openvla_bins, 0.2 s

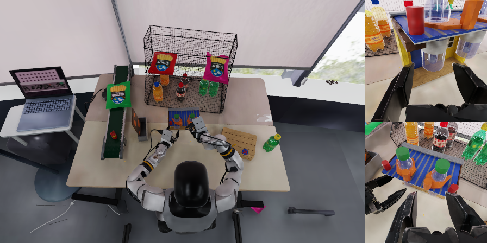R 59 25 1075, -34 -37 86, 91 -38 20, 38. L -49 44 1175, 39 -71 59, 92 35 -18, 52. Camera 1126, 2 -51 -86

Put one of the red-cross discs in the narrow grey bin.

140 131 122 138 131 141 144 126 132 126 128 128 128 164
